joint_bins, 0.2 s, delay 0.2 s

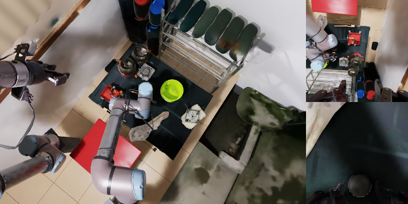R joints -52 -137 -69 -65 90 19, 678 63 13, -1 0 -100, -34 94 0, 62. L joints -77 -75 -70 -98 91 -1, 439 270 612, 45 12 -88, -26 97 0, 60. Camera 508 -178 1299, 15 16 -98, 72 -69 0

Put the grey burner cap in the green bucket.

128 128 128 128 128 128 168 128 128 128 128 128 128 176
